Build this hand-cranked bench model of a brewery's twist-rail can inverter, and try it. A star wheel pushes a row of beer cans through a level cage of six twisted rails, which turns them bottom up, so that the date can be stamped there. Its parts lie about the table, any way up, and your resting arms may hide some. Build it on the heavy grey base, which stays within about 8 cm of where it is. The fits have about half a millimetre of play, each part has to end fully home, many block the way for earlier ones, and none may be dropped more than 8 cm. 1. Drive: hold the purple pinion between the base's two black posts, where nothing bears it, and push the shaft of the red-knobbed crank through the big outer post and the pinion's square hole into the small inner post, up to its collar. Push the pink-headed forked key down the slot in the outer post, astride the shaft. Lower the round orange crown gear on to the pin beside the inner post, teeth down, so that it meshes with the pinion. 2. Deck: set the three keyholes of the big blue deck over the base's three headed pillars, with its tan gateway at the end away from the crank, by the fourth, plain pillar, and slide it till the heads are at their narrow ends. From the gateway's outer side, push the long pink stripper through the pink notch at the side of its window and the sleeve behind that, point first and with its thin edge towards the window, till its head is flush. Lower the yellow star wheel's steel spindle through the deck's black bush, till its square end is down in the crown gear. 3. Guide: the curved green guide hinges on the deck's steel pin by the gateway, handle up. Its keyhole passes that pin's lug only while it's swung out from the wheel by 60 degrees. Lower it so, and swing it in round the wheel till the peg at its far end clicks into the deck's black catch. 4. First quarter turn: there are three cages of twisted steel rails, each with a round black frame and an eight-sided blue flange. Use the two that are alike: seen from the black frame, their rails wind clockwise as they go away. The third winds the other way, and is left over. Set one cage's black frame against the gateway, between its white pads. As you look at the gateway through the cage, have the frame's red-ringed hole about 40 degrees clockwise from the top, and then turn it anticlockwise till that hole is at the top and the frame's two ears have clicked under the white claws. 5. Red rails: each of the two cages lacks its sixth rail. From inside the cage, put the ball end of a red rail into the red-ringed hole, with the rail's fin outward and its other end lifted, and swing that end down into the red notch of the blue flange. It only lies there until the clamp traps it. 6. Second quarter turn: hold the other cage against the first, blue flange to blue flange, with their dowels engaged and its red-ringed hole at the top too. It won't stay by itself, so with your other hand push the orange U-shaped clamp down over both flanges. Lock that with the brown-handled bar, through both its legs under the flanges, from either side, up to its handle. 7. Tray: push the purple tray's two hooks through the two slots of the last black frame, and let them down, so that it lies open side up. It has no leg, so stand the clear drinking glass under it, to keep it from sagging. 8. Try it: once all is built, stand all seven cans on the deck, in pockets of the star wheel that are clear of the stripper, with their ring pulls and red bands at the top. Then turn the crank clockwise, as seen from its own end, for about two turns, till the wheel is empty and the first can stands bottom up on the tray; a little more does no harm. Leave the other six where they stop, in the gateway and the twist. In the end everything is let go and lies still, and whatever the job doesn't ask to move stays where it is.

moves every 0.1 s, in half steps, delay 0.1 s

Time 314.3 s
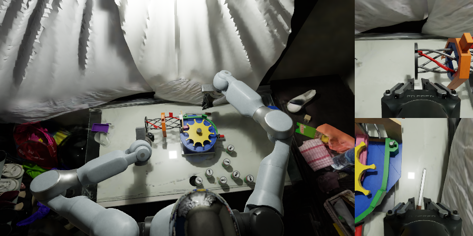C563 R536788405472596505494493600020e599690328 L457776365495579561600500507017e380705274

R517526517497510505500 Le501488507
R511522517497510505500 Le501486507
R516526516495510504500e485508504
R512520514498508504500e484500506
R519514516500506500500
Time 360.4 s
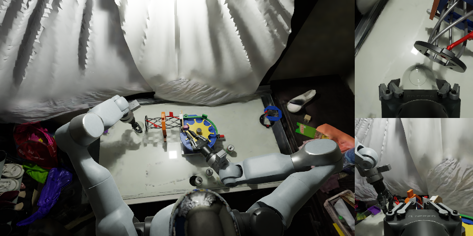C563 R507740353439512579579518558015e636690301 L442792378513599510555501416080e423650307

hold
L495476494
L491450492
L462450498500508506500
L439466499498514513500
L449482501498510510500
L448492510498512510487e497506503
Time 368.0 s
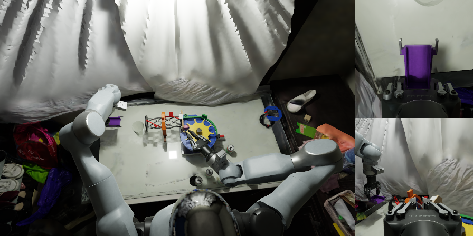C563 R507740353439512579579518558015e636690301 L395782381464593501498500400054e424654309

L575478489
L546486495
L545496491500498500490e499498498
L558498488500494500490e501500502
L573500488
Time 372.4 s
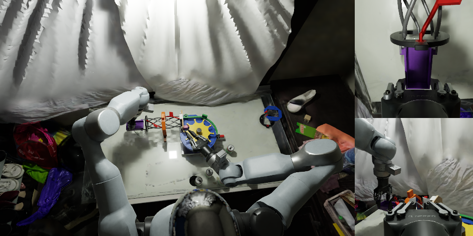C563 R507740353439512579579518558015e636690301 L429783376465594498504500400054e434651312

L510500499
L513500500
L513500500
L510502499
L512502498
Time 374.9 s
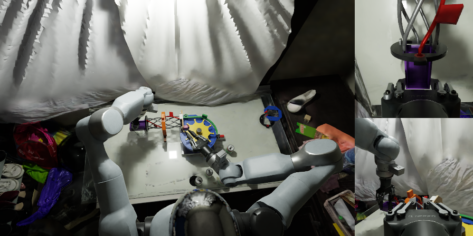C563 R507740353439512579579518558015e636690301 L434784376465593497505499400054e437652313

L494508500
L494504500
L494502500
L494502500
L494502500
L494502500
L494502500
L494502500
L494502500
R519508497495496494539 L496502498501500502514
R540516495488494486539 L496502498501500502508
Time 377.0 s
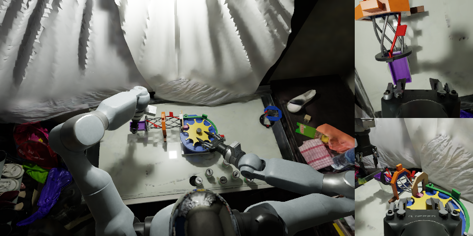C563 R527750351439543566576510564053e652684267 L443764361480598500485497401054e426635297

R535514502491498489500 L538476442496520485500
R535516502491498489500 L544482447496518485500
R534512503494498490500 L551490449496518485500e465500474
R534514503494498490500 L552494451496518485500e464506478
R521506503498498494500 L535496468497512490500
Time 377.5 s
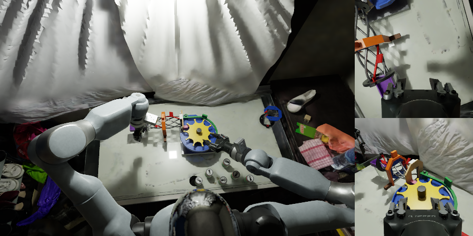C563 R535756350442555560575508565053e654687259 L456761347494600498469496405054e418632289

R522506505498498494500 L536498472498512491500
R527514501494498492500 L550500466495514488500
R532514504492498491500 L559502458494516487500
R521508503495498494500 L539502472498510491500
R522508505498500494500 L541508474498510491500e487516506
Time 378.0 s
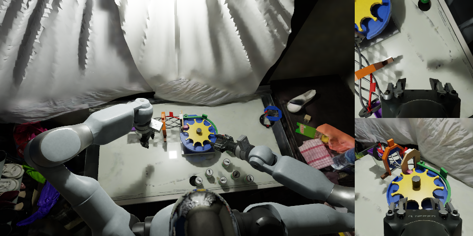C563 R540759350444561556574507567053e654689255 L467762339502600495459496409054e415634288

R528516500495498491500 L554512470495512488500e486524514
R533518501492496491500 L563516466494512487500
R522510505495498494500 L542508478496508493500
R522510505496500493500 L540510479496508493500
R526516499494498490500 L554516478497510490500
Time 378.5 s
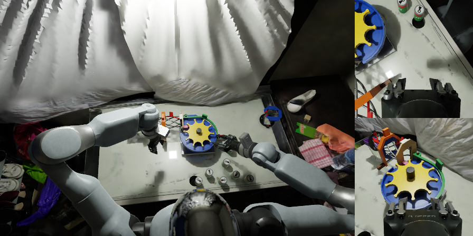C563 R546764349447568552573505568053e655690254 L479764333510599491452497413054e414637291

R533520501494496490500 L564520470495510488500
R522512505495498494500 L543512480496508493500e498522520
R523512502495500494500 L543514482496508493500e499528524
R526518499495496491500 L554520483495506491500
R531522500492496491500 L561524480495508491500
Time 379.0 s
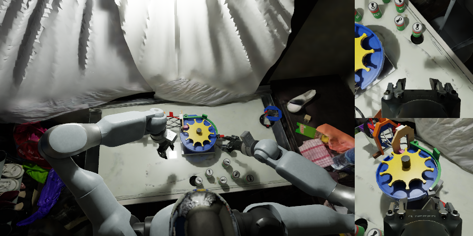C563 R553769348452575545571503570053e655689255 L494769326519597485445498417054e416643298

R523514502494498492500 L541514489498506494500
R523514502496498493500 L542516491498504494500
R526520499495496491500 L555524490498504491500e514536532
R534526500491498489500 L564530483495506491500e517546538
R523518499494498492500 L540518492498504494500
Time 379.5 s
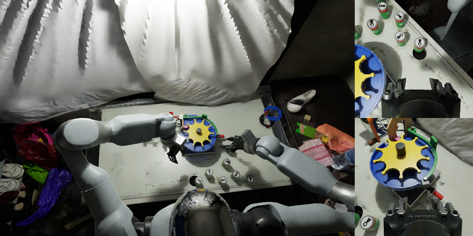C563 R559775348457581539570502572053e654688257 L508775321525595480440499420054e422650306

R521518500495498494500 L540518498498504494500
R526526497492498491500 L553526497498504494500
R534532497491498489500e495472525 L562534490496504493500
R523522496494498492500e496474519 L541520496498504494500e514538522
R526518499494498492500 L540520498496504495500e511544522
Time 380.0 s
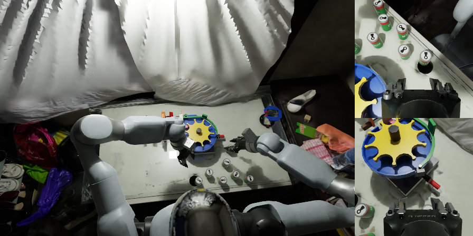C563 R565780347462586534568502573053e654684260 L520781319529593476437499422054e428658313

R527522498492496491500 L554526496496502493500
R531528500494496490500 L559530492496504493500
R521522498494498492500e489464527 L540520498
R517520496493498495500e488456529 L534516500499502496500e509542514
R521516500496498493500 L531516500e503548513
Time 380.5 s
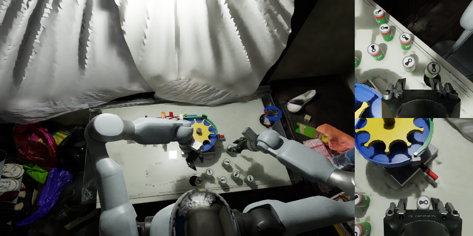C563 R570786347466590528566502575053e652678266 L532787317533590472435500424054e433667318

R520514499495500494500 L529516497497502497500
R514510498496500495500e487464524 L525510502499502496500
R512512498e484456527 L519510504
R513508500499498496500 L514508504
R512508498 L513506502500502500500e495530504
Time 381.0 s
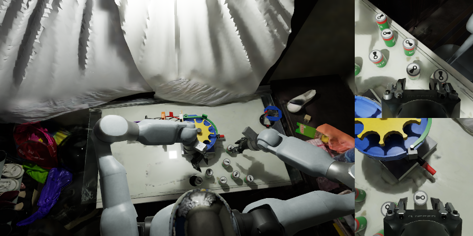C563 R573789347470592525566501575053e648670272 L538791315535589470434500425054e435675321

R507504499497500497500e482466523 L511506504e493534504
R507506499e476454531 L511506504500500497500
R510504502 L510504505
R510506499497498497500 L508504504500500497500
R506502500e483476517 L505502503
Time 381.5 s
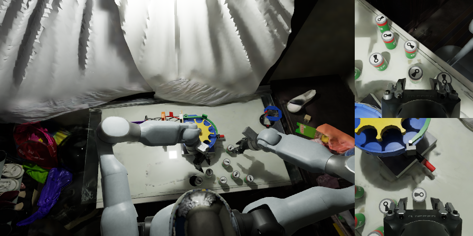C563 R575790346471593523565501576053e645663276 L542792314536588469433501425054e436681322

Re486478514 L500500506e496510501
R504502499 L500498506e494508500
L497500505
L497500505
L497500505
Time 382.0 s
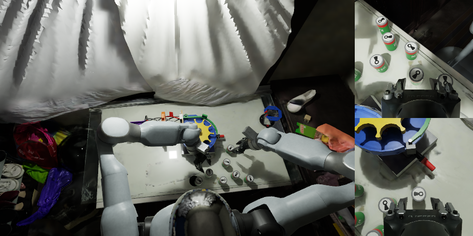C563 R575790346471593523565501576053e643661278 L542792315536588469433501425054e435683322

L497500505
L497500505
L498500504
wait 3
L509514498
L515526493
L514526488
L508522491e503536503
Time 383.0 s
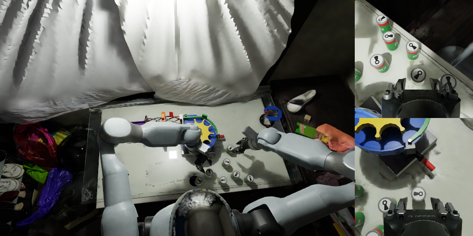C563 R575790346471593523565501576053e643661278 L544796314536588469433501425054e437685322

L508520494e498538501
L509516489
L508512494
L506512495
L505512493e499526498
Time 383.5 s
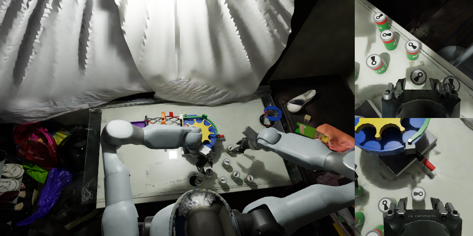C563 R575790346471593523565501576053e643661278 L546799313536588469434502425054e437691323

L505512493e496530498
L506510492
L502506496
L500504497
L500502497500500500460
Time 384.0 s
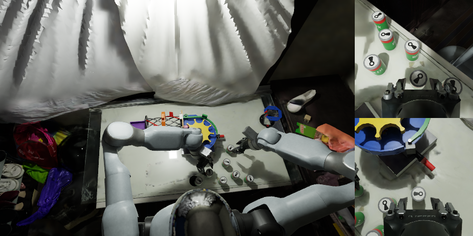C563 R575790346471593523565501576053e643661278 L546801312536588469434501425054e437694322

L500502497500500500460
L500502497500500500460
L500502497498500501461
L500502497498500501461
L500502497500500500461
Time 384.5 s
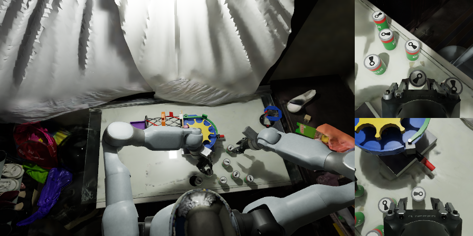C563 R575790346471593523565501576053e643661278 L546801312536588469434501425039e437694322

hold
hold
L499502496
L499502496
L499502496
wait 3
L500472500
L500442503
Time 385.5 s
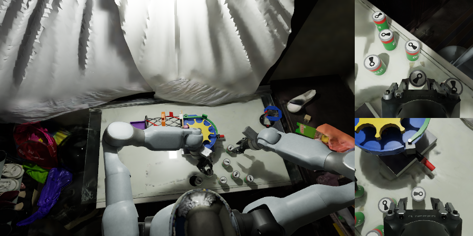C563 R575790346472593523565501576053e643661278 L546801312536588469434501425039e437694322

L503410529500492500490
L500398550501486502490e472468492
L500394562501482502490e474468491
L503392563502482499490
L500394571503480500490
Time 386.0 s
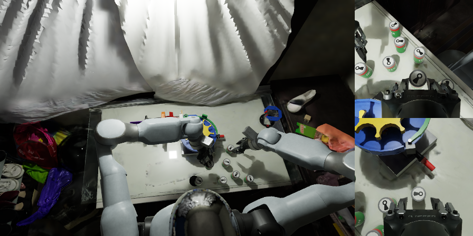C563 R575790346472593523565501576053e643661278 L545779320537589472441499419039e432685321

L496398576501478502490
L496406585501476502490
L493414595503472500490
L493434587503474500490
L492450575502478499490
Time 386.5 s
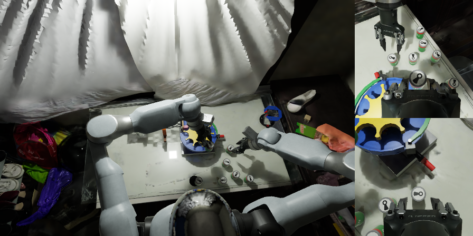C563 R575790346472593523565501576053e643661278 L542756342540590482462498408040e430673319

L494456568502478499490e505462493
L497466547502486499490e509458492
L492478556503486500490
L490486566502480499490
L488484578503476497490
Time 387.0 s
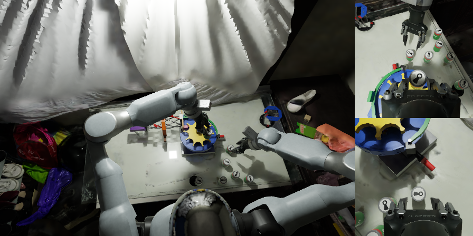C563 R575790346472593523565501576053e643661278 L540751354542590488475499403039e431668318

L491486552502484499490
L492502549500484497490e509484498
L491518557502482496490e507490499
L481524568503480497490
L492514546500486497490
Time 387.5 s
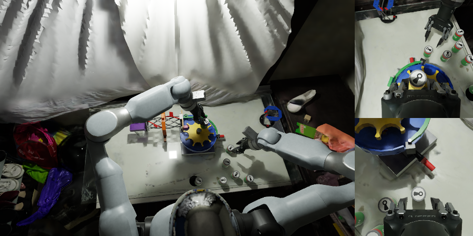C563 R575790346472593523565501576053e643661278 L537753369544589496491500400039e432667318

L494514536500488497490
L496516535503490497490e508494501
L496516529500492497490e511488501
L495510525502492499490
L497506524502492499490
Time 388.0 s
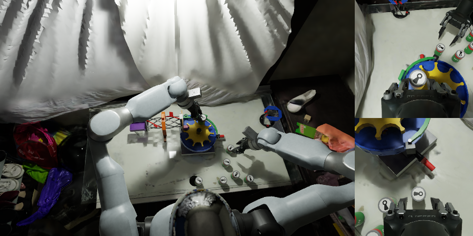C563 R575790346472593523565501576053e643661278 L535758378546589502501501400040e433668319

L500506516
L500504516502496499490e510486499
L502500514e509482498
L499500514502498499490
L500500513500496497490
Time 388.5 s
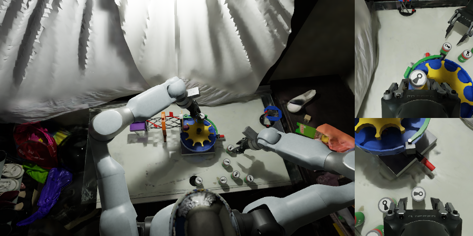C563 R575790346472593523565501576053e643661278 L534761381546589503504501400040e434668319

L500502513
L502498509e507486499
L502494506e506484498
L502490506
L504490505
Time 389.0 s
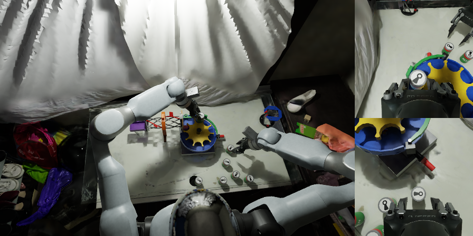C563 R575790346472593523565501576053e643661278 L534762382546589503506501400040e435667319

L504492505
L504492505
L503492503
L503492503
L503494503
L503494503
L503494503
L503494503
L503494503
L503496500
L503496500
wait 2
L500498503
L496498508
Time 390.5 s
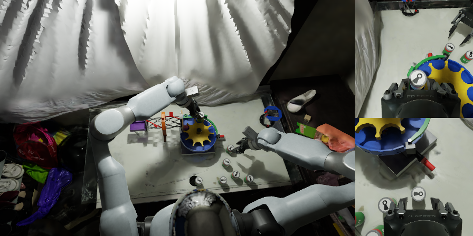C563 R575790346472593523565501576053e643661278 L534761383547588504506501400040e435667319

L495498510
L495502507
L497504503
L497504500
L497504500
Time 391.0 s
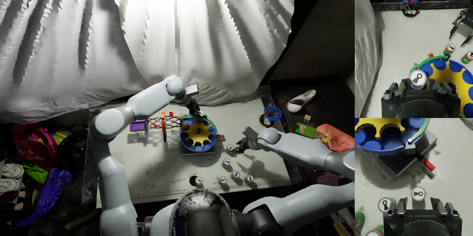C563 R575790346472593523565501576053e643661278 L533760384547588504506501400040e436667319

L499504498
L499504498
L497504500
L497504500
L499504498
L499504498
L497504500
L497504500
L499504498
L499504498
L497504500
L497504500
L499504498
L499504498
L497504500
L497504500
L499504498
L499504498
L497504500
L497504500
L499504498
L496506498
L494510500
L494514500
L494514500
L497514500
L497516500
L497514500e506492500
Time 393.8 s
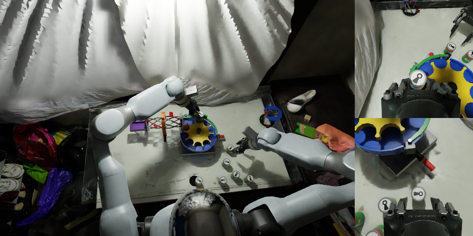C563 R575790346472593523565501576053e643661278 L533763384547588504506501400040e436668319

L497508497e506488498
hold
L499502493
L498504488
L497502490
